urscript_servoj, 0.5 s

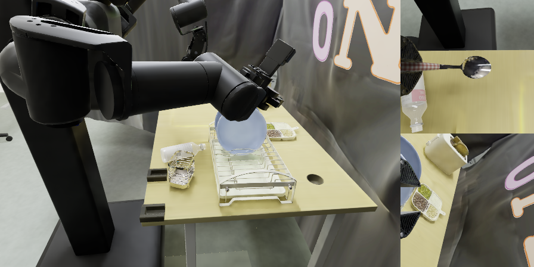R joints -74 -78 80 -110 -101 19 13, 545 -174 350, 57 74 -36, 63 -68 -38, 32. L joints 43 152 46 -126 -90 -50 37, 265 139 253, -32 -4 -95, 95 0 -32, 13. Camera 269 -828 614, 7 86 -50, 100 -8 0
servoj([-1.2993, -1.3593, 1.3909, -1.9281, -1.7606, 0.3288, 0.2199]) # right
rq_move(179) # right
servoj([0.7526, 2.6458, 0.7976, -2.1951, -1.5743, -0.8687, 0.6498]) # left
rq_move(224) # left

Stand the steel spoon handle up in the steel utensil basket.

rq_move(178) # right
servoj([0.7990, 2.6667, 0.8942, -2.1551, -1.5283, -0.7744, 0.6446]) # left
rq_move(255) # left
